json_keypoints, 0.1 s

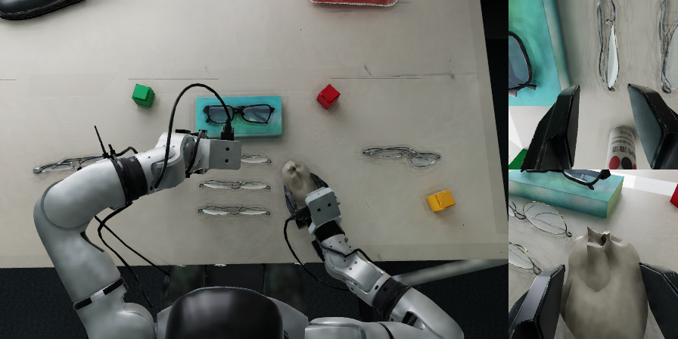R 255 -118 38, 83 42 -37, 45 -89 0, 54. L 305 65 59, 20 -22 -96, -98 3 -21, 36. Camera 128 -21 861, 18 -1 -98, 3 -100 1
{"right": {"points": [156.1, -168.1, 82.4, 238.7, -84.7, 37.9, 272.2, -150.4, 38.2]}, "left": {"points": [280.6, 91.3, 173.8, 277.4, 66.2, 53.2, 331.8, 64.4, 65.0]}}

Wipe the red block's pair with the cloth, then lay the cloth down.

{"right": {"points": [155.9, -168.2, 71.1, 241.1, -89.4, 27.2, 269.7, -145.4, 27.3]}, "left": {"points": [279.3, 90.6, 191.5, 275.6, 63.8, 71.4, 330.0, 62.4, 82.9]}}
